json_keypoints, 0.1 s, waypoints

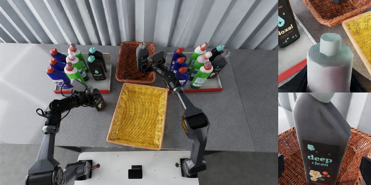R 583 -76 158, 79 49 -36, 53 -85 1, 99. L 356 223 176, 63 -44 -65, -56 -83 1, 42. Camera -4 -8 926, 44 -1 -90, -2 -100 1
{"right": {"points": [488.2, -135.5, 200.8, 551.9, -25.8, 157.8, 615.0, -126.7, 158.6]}, "left": {"points": [281.0, 275.7, 253.5, 338.9, 197.9, 176.4, 373.7, 248.9, 175.8]}}

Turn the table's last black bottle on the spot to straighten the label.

{"right": {"points": [488.4, -136.5, 201.4, 551.2, -25.9, 158.8, 615.4, -127.0, 159.3]}, "left": {"points": [283.6, 270.1, 258.0, 337.0, 177.3, 188.6, 385.2, 249.3, 183.6]}}
